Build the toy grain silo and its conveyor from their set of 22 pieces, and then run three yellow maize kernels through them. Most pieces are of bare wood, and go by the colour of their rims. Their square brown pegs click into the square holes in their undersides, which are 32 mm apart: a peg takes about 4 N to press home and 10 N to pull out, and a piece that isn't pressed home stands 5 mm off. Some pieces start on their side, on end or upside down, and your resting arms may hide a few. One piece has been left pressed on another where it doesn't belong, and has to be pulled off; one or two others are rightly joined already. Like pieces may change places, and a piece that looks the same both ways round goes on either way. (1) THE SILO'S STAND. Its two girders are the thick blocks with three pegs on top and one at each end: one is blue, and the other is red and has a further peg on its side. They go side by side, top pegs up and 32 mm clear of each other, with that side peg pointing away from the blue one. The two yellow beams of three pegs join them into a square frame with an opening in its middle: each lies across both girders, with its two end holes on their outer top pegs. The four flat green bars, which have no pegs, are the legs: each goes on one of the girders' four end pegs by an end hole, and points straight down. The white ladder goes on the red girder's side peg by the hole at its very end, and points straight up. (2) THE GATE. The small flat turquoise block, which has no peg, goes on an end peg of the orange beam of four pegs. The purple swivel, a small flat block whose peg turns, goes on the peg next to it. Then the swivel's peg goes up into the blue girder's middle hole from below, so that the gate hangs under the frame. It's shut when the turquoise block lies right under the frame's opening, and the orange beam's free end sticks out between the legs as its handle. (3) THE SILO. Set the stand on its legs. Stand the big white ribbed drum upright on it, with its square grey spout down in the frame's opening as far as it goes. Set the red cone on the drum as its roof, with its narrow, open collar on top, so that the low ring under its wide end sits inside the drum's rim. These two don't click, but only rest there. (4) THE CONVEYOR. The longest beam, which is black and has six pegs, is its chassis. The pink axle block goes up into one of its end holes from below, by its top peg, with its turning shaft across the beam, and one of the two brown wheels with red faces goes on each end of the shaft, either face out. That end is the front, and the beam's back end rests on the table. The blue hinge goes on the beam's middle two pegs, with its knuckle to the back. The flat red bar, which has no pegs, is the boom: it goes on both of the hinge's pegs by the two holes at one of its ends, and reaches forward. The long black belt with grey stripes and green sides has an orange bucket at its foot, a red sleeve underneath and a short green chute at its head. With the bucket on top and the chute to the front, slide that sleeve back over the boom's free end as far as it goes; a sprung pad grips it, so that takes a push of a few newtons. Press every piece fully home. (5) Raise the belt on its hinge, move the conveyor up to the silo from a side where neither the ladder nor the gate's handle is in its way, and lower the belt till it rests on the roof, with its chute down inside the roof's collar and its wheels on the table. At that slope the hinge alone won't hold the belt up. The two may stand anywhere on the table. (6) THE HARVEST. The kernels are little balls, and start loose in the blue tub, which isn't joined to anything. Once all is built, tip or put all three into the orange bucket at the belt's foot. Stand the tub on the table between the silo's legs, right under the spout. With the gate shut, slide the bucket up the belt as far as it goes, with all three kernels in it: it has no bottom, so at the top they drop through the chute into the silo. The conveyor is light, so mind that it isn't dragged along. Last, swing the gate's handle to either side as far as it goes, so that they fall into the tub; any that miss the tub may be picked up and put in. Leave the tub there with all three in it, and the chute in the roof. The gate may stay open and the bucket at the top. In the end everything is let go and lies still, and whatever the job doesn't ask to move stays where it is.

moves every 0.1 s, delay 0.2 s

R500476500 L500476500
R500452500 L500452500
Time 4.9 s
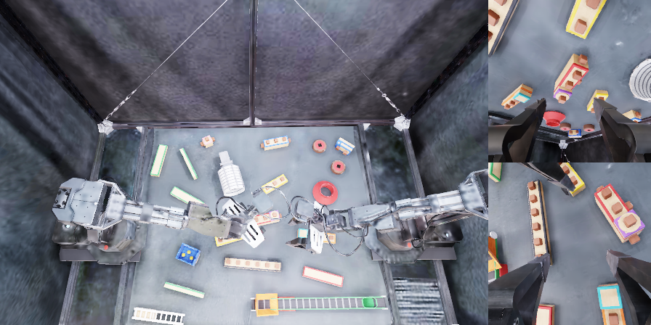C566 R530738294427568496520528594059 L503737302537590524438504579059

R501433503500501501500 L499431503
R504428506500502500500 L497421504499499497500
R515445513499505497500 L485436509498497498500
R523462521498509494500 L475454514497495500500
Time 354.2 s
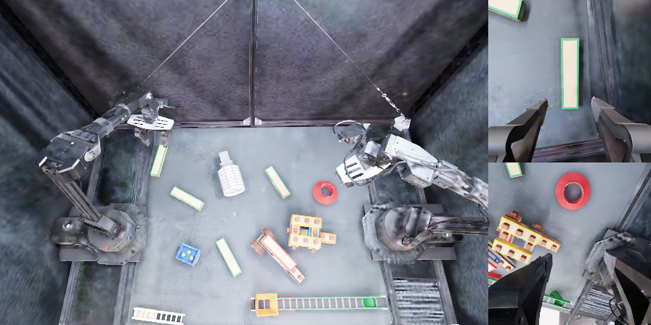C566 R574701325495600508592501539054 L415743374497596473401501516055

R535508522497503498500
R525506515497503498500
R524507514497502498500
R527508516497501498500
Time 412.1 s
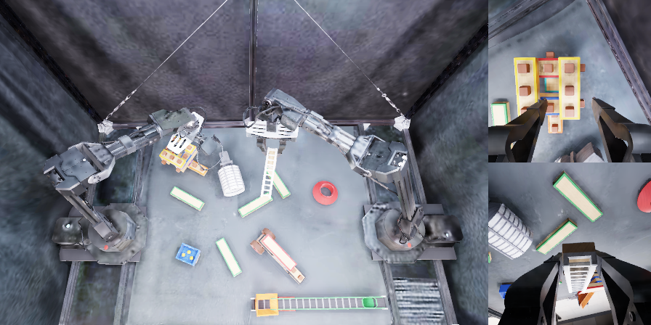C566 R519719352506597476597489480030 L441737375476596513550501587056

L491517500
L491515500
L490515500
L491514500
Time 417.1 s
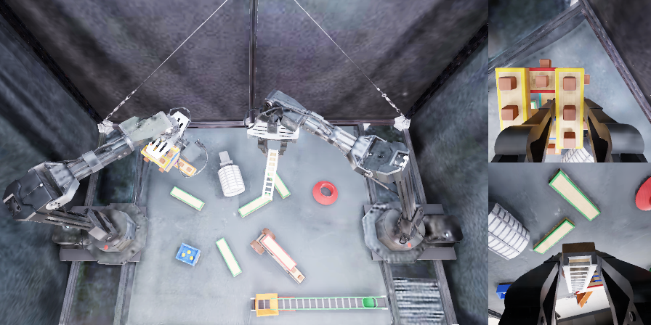C566 R522720350507596473597487480030 L433714363479595524557492582031

R524493484494501502490 L498486480503507503490
R527494479493501501490 L502486475504509503490
R533493476492502501490 L504482467505510503490
R523495483494501501490 L502490477504507503490
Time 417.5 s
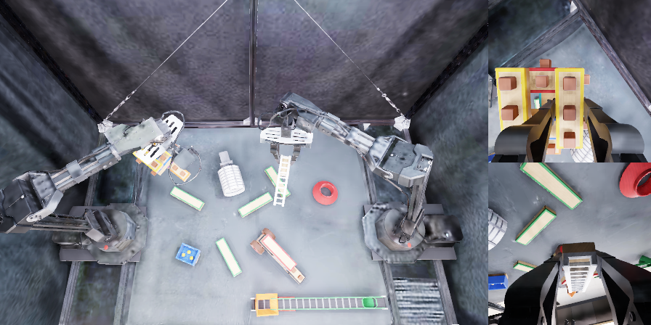C566 R531718343506594466597487479030 L432705356481594529562488577031

R516494482492502501490 L506494477505507503490
R512494477488502501490 L510496473506509503490
R513492473486502502490 L515494466507512503490
R506491474485503502490 L518498464508513503490
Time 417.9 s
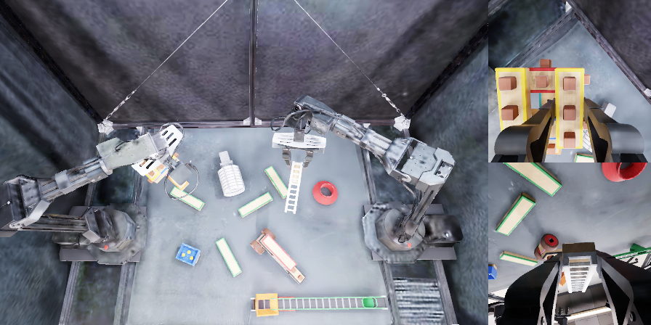C566 R538716337504590457597485479030 L434699347484591537569484571031

R500492476485503501490 L520501466509512503490
R496492476484503501490 L522503467509512504490
R494492476484503501490 L523505467510512504490
R492494477484503500490 L524506468510512504490
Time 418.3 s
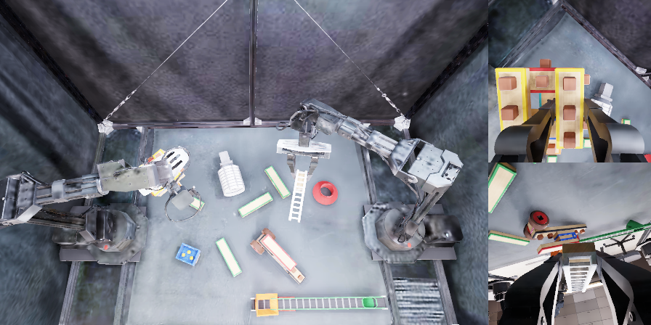C566 R540713328501582442596483479030 L442696334490587547578478558031

R491495478484503500490 L525505468510513504490
R489496477483503500490 L525504468511513504490
R489495477483503500490 L527503467511512503490
R489496476483502499490 L528501466511512501490
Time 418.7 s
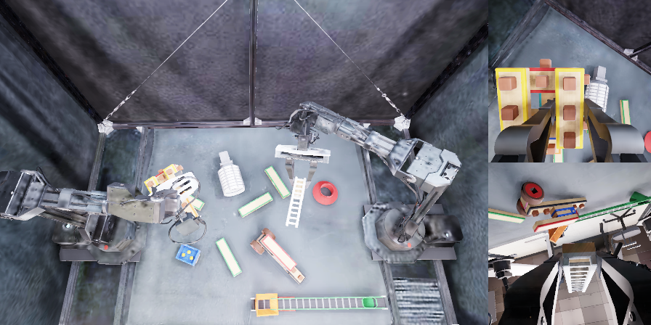C566 R537709321497571429596482478030 L450697323495582557586474544031

R487496476483502499490 L528502467510512501490
R485495476483502499490 L529503467510512501490
R483495477483502500490 L530503468511512501490
R489497484488501500490 L521502479508508501490
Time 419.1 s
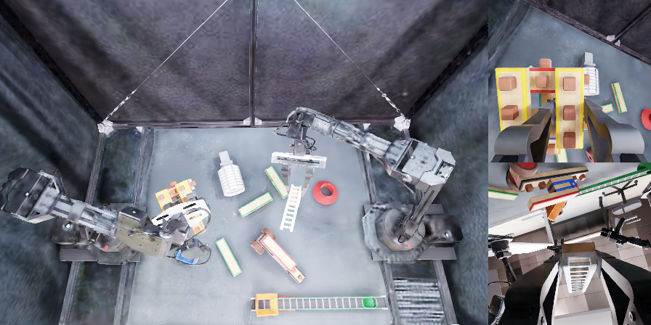C566 R533707314494557418595478478030 L459697311503576565591471528031

R482497487488501500490 L522504480508507501490
R474496487486502499490 L527507479508507501490
R466495486485502500490 L533509474509510501490
R476495489489501500490 L524506481507508500490
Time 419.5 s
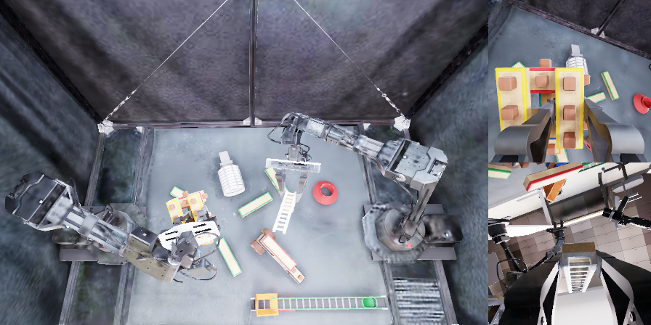C566 R528705310491544411595475479030 L466698303510570571594470517031

R472495494491500501490 L526508483507507500490
R465495498492500501490 L531510485507507500490
R458495498491501501490 L538513482508509501490
R471496496493500501490 L527509486506507501490
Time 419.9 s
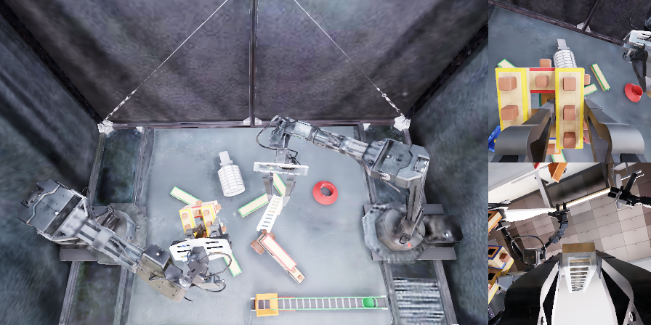C566 R518703307490533406594473480030 L475700296515565574595470507031

R470497497493500501490 L528510488506507501490
R465496498493501501490 L533511489506507500490
R462495498492501501490 L536514489507507500490
R472496496494500501490 L528510493505506500490
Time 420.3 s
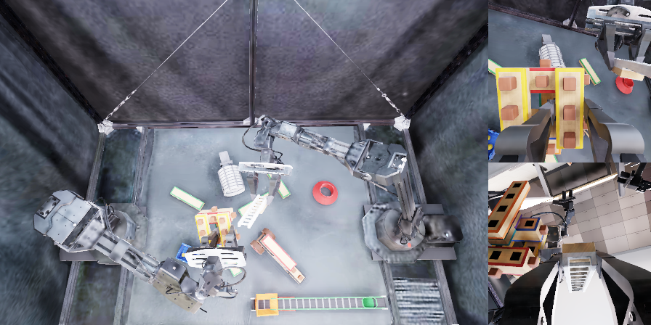C566 R507702307488526404594471481030 L485704292521561576595470498031

R484499493496499501490 L524508494505505500490
R492501492 L522507495504504500490
R495503490 L521508496504504501490
R497502491 L518506497504504501490
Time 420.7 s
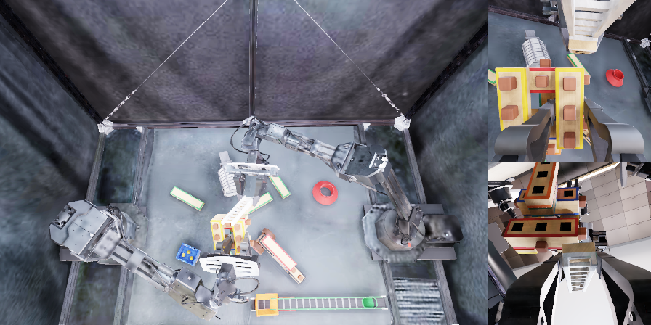C566 R499702307488521403594471482030 L494708288525558578595470491031

R497503491 L515504499504503500490
R498503493 L513503501504502500490
R498502493 L512503501503502500490
R499502493 L511502501503502500490
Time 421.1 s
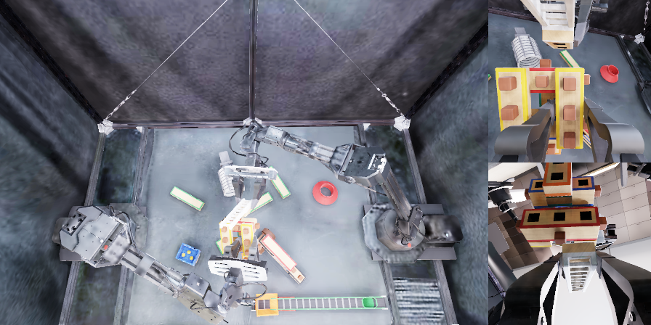C566 R498703305488521403594471482030 L500710286528556578595471487031

R499503493 L511502501503502500490
R499502492 L511502500503502500490
R499501494 L508501501503501500490
R500500495 L505499502
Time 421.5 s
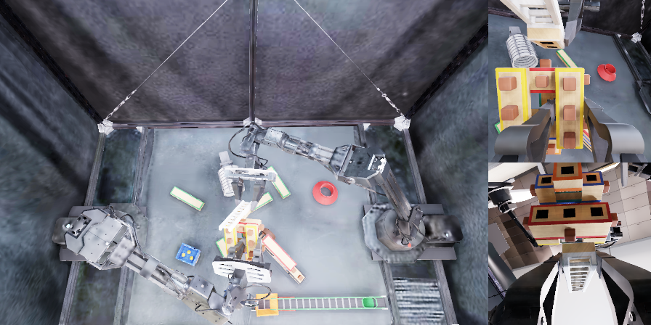C566 R498704304488521403594470482030 L502711286529555578595471485031

R500500497 L504499502
R500499497 L503498503
R500499497 L502499503
R500499497 L502499504
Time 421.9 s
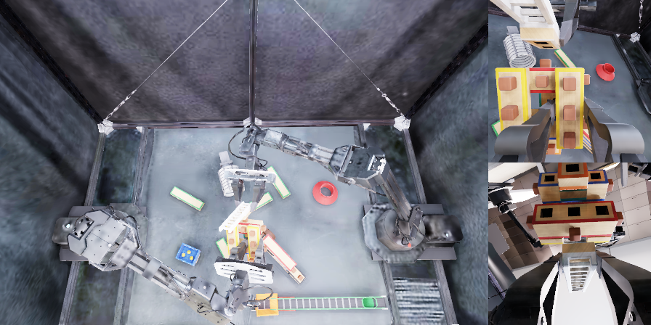C566 R497705303488521403594470482030 L503712285529555578594471485031

R499499498 L502499502
hold
hold
hold
